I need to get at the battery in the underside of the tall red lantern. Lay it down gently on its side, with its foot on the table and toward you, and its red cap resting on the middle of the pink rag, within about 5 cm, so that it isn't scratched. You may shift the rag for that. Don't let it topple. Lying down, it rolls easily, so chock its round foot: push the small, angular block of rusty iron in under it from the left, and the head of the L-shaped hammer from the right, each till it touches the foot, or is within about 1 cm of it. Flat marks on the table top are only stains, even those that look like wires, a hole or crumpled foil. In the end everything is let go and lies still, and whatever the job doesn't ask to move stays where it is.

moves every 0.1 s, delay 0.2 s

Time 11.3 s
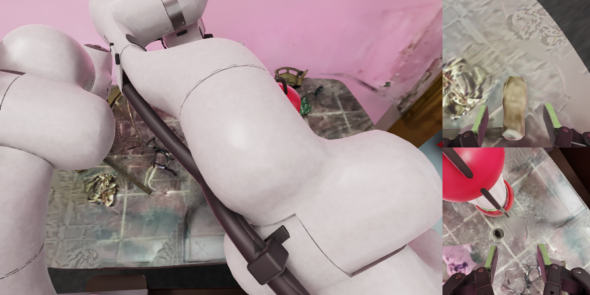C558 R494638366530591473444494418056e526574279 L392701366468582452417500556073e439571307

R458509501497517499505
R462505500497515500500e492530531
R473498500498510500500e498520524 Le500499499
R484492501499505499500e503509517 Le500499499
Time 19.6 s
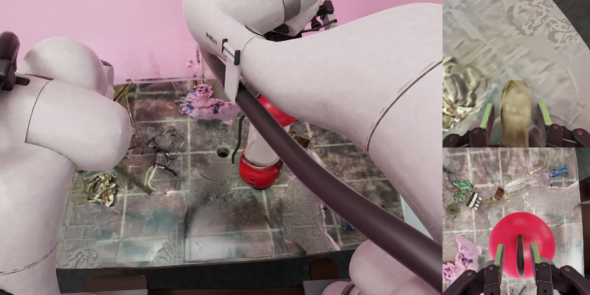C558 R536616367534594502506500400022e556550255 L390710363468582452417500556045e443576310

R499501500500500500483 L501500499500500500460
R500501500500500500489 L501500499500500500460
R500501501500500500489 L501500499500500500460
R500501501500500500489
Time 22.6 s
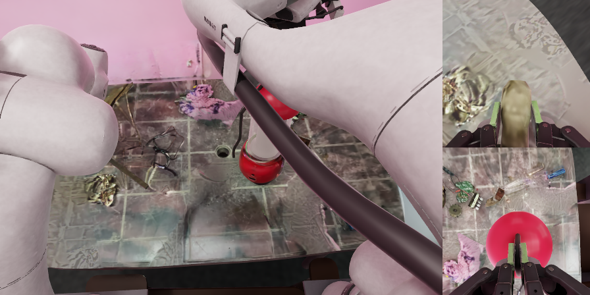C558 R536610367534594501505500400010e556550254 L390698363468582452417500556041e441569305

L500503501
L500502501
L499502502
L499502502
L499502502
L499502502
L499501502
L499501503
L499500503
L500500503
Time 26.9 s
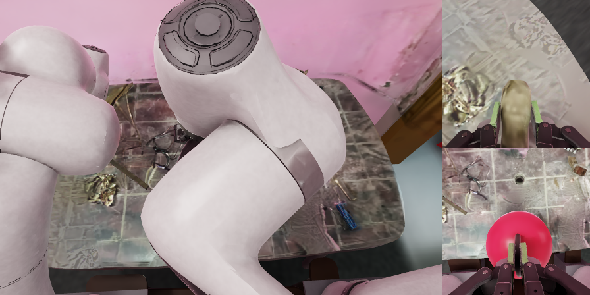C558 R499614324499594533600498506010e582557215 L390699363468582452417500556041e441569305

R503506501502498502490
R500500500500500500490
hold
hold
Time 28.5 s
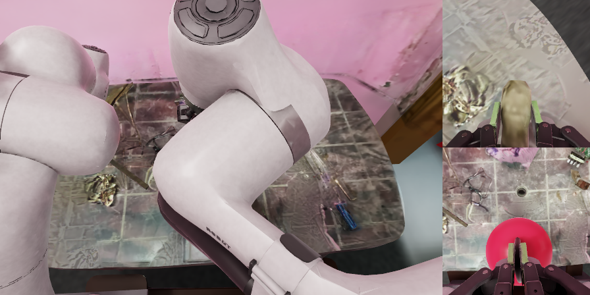C558 R499615343498594535600499506010e577551227 L390699363468582452417500556041e441569305

R493511543
R492512544
R492512540
R493514543
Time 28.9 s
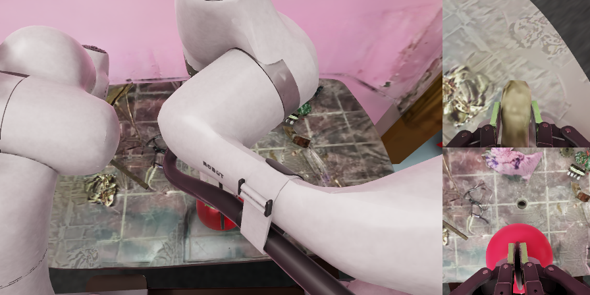C558 R499615356498594535600499507010e573548238 L390699363468582452417500556041e441569305

R493515546
R492516546
R491518548
R490520548
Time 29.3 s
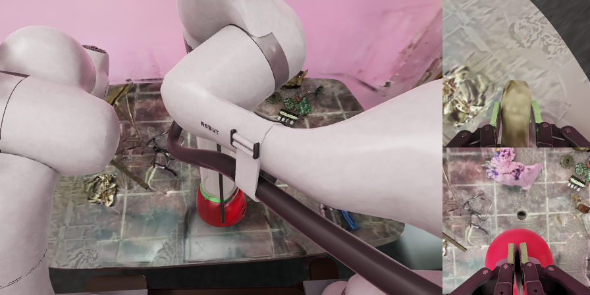C558 R498617367499594535600498508010e571546249 L390699363468582452417500556041e441569305

R490521549
R490517535499500503490
R489519535498500503490
R489520535
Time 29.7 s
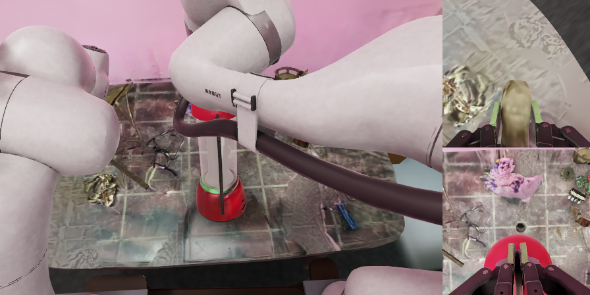C558 R498622382499594535600498508010e572546265 L390699363468582452417500556041e441569305

R489522540
R489519530
R489521532499500503490
R488524534499500503490
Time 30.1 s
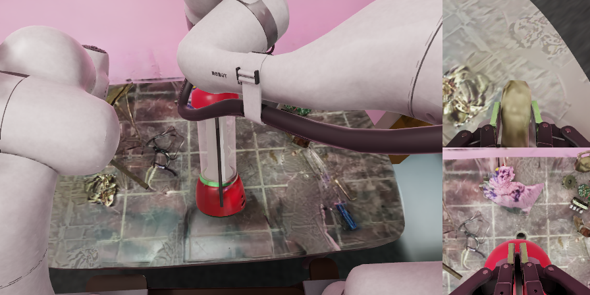C558 R497626391500594535600497508010e573547276 L390699363468582452417500556041e441569305

R488526537
R487521528499500503490
R486524528498499503490
R486527529499499503490
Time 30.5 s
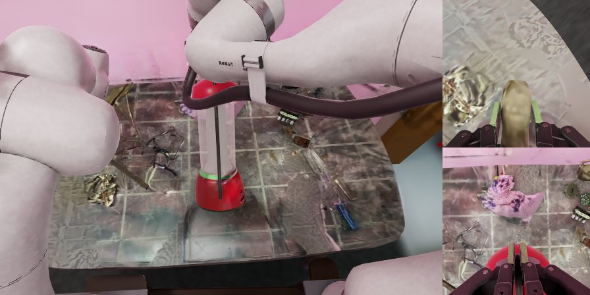C558 R497632401500594535600497508010e574551289 L390699363468582452417500556041e441569305

R486530533e494523540
R487524525e493518530
R486527525
R486529526
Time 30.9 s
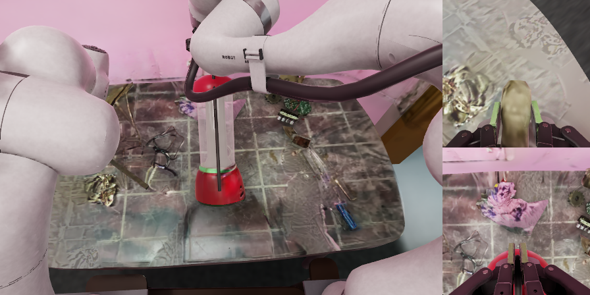C558 R496640411499594534600498508010e574557300 L390699363468582452417500556041e441569305

R487534529
R487528522
R487531523
R487534523
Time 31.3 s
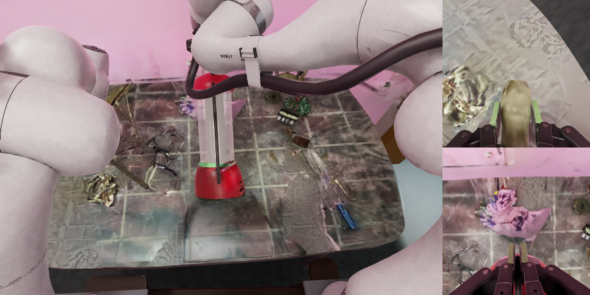C558 R495647419499594534600498508010e573563308 L390699363468582452417500556041e441569305

R487538526
R487530519
R487533519
R487535519
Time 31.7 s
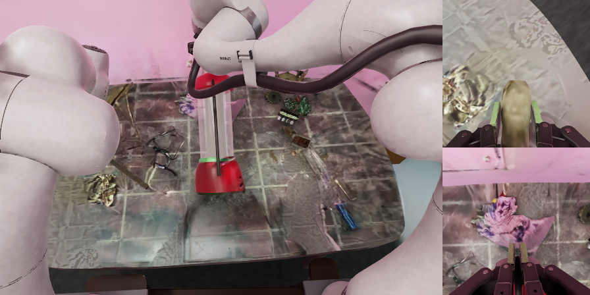C558 R495656427499594534600499508010e571570316 L390699363468582452417500556041e441569305

R487540521
R487532515
R487535515
R487537515
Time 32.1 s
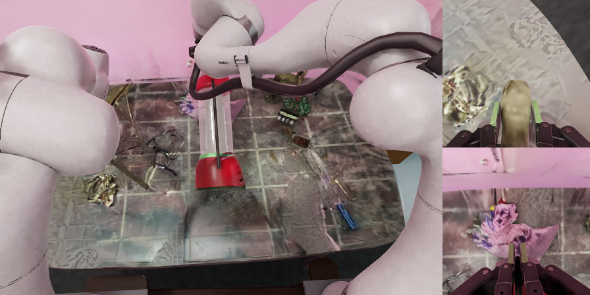C558 R494666433498594534600499508010e569577321 L390699363468582452417500556041e441569305

R487542517
R487533513
R486536513
R486537513
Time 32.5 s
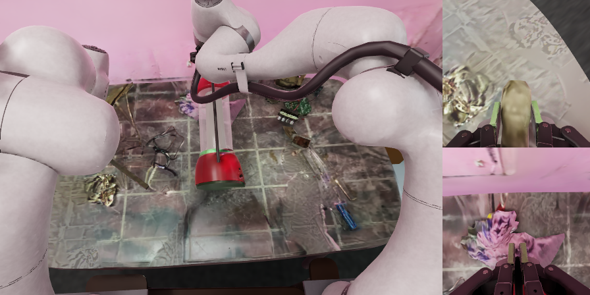C558 R494675438499594534600499508010e567584326 L390699363468582452417500556041e441569305

R486537514
R487531512e483527509
R487528509e485523507
R487523506
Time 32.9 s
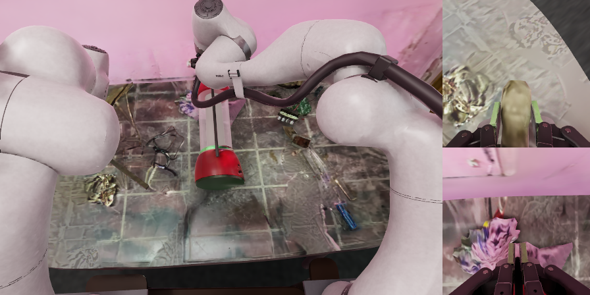C558 R494685442499594534600498507010e565591329 L390699363468582452417500556041e441569305

R487519503
R488512501
R488511499
R489510498
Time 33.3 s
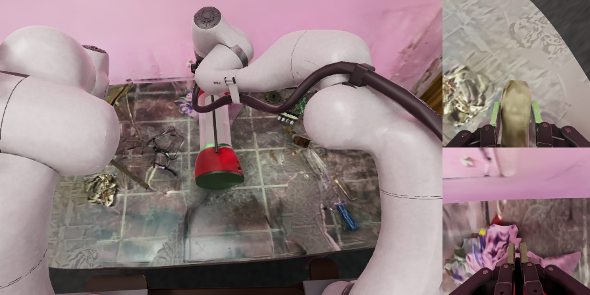C558 R493692444499594534600498507010e562597331 L390699363468582452417500556041e441569305

R489510498
R489511497
R489512497
R489512496
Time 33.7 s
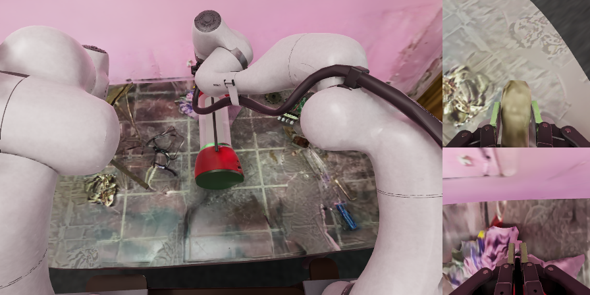C558 R493694445499594534600499507010e562599332 L390699363468582452417500556041e441569305

R489510496
R489508495
R490506495
R490504494
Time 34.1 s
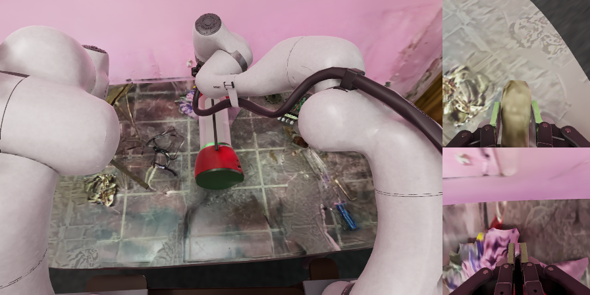C558 R493696445499594535600499507010e562600332 L390699363468582452417500556041e441569305

R490504494
R490504494
R490504494
R491504494
R494504495
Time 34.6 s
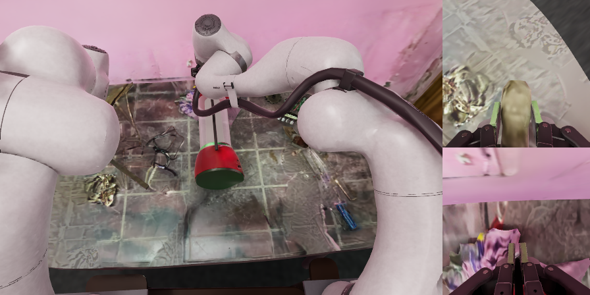C558 R492696445498594535600499507010e561600332 L390699363468582452417500556041e441569305

R497503495
R499503496
R500502497
R501502497
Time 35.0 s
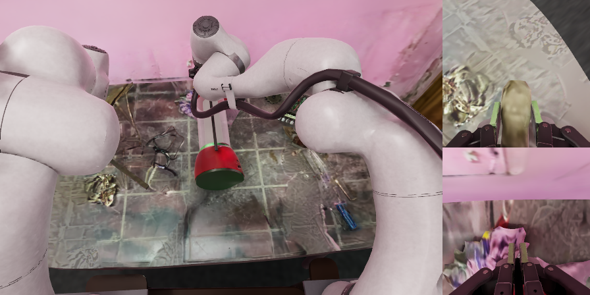C558 R490697444497594535600500509010e561600332 L390699363468582452417500556041e441569305

R500501497
R500501498
R500501498
R501501498
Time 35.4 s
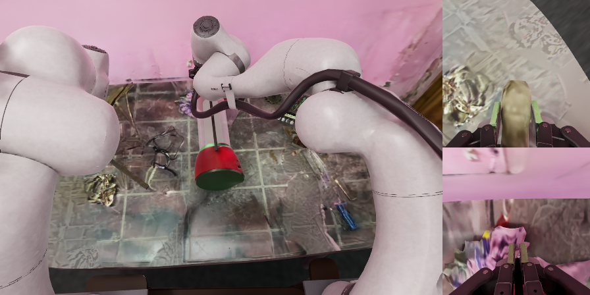C558 R490697444497594534600500509010e561601332 L390699363468582452417500556041e441569305

R501501498
R501501498
R501501498
R501501498
R501500498
R501500498
R501500498499501500535
R501500498499501500535
R501500498499501500535
R501499500500500499524
R501498500500500499514
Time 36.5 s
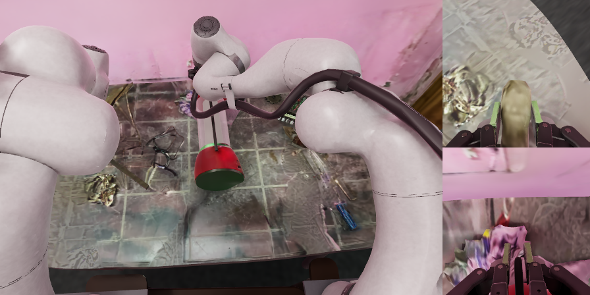C558 R490697444497594534600501509031e561601332 L390699363468582452417500556041e441569305

R501498501500500499505
R501498501
R501498501
R501497502
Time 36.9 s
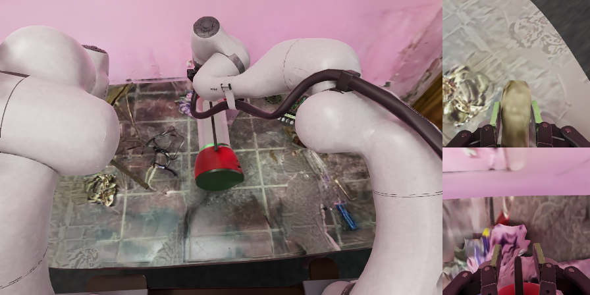C558 R490698443497594533600500508045e561601332 L390699363468582452417500556041e441569305

R501497502
R501498502
R501499502
hold
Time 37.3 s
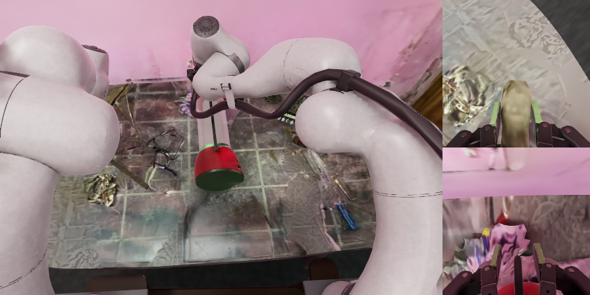C558 R490697443497594533600500508045e561600332 L390699363468582452417500556041e441569305

hold
hold
hold
hold
R501486499 L501496500500502500490
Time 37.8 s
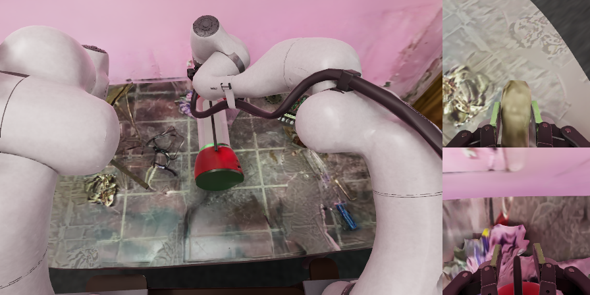C558 R490697443498594533600500509045e561600332 L390699363468582452417500556041e441569305

R502471497 L502493500500504500490
R503464495 L503491499500505500490
R507456492 L503489498500507500490
R510454488 L503487496499508501490
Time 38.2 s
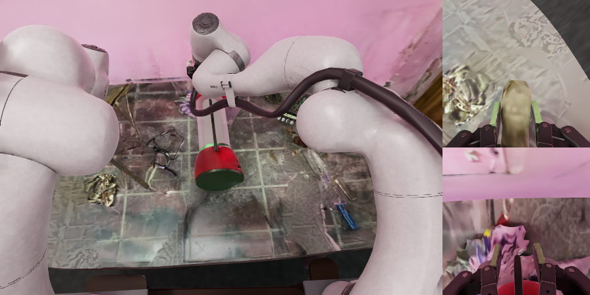C558 R490690444498594535600500508045e561597331 L391697364468582453418500557041e441568304

R511461485 L502488495499508501490
R520466481498498500500 L502488494499508501490
R527470478498496501500 L502488494499508501490
R533473476498496501500 L501488494500508502490
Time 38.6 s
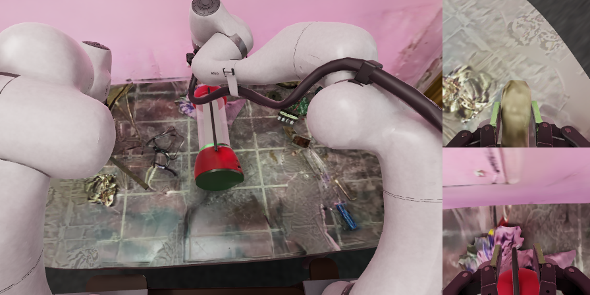C558 R493677444498593536600499508045e565589328 L393695364466583455421501562041e441566302

R540477475499495501500 L502488494500508502490
R543480474499494501500 L503488494500508502490
R545483473500493502500 L505488494500508501490
R533489476500495502500 L503490495500507501490
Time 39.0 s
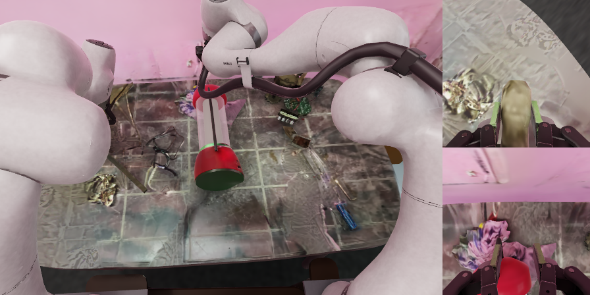C558 R503670442498594535599498510045e571581325 L395692364463582457425501566041e441564299

R533490476500495502500e519466474 L511487493500508501490
R533489475500494502500 L520484490500509502490
R538486475501494503500 L528481488500511502490
R531488480501495502500 L523484489500508502490
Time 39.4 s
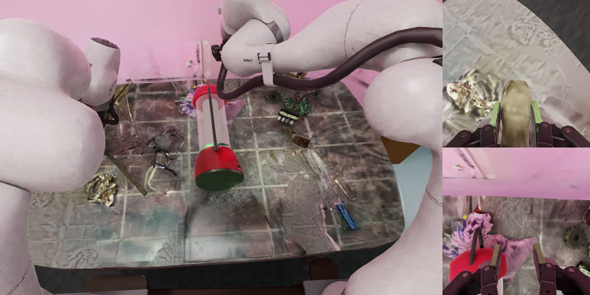C558 R513667438496594535599498515045e578573320 L398689363461583459429501570041e441561295

R534487478501496502500 L525483487500507502490
R534487476501495502500 L525482486500507502490
R537486474502495503500 L528481485500508503490
R530488479502496503500 L522484488500507503490
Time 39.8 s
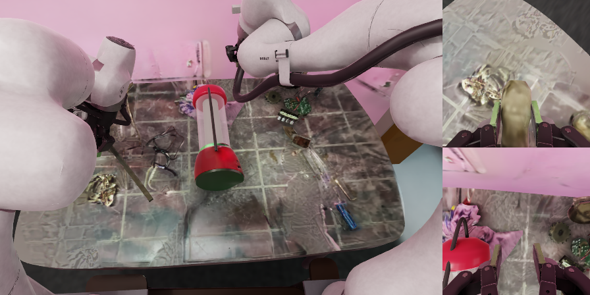C558 R525663434495594535598499519045e584566313 L409684361458583463436502577041e441557289

R532488478502496502500 L525484488501507503490
R533487476502496502500 L527484488501507503490
R537486474502496502500 L531482486500508503490
R529488479502497502500 L524486489500507502490
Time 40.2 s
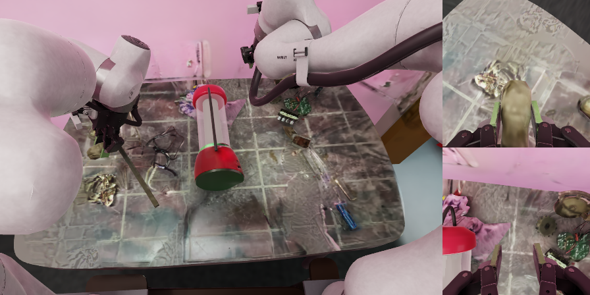C558 R534661430493594535598499522045e588561308 L416681359455583466441501581041e440555284

R532488477503497502500 L525485489501507502490
R532487476503497502500 L526484489501507503490
R537486474503496502500 L530482487501508503490
R531488479503498501500 L524486489501507503490
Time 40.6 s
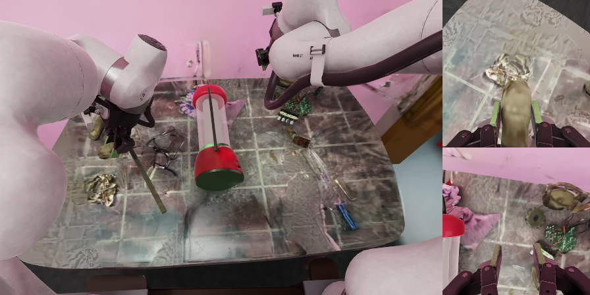C558 R544658425491594534597500525045e590556301 L425677357453583469447502585041e439552280

R533488479504498500500 L526486490501507503490
R533488477504498500500 L527485490501508503490
R538487475504497501500 L531484490501509503490
R531488480505498500500 L524487492501507503490
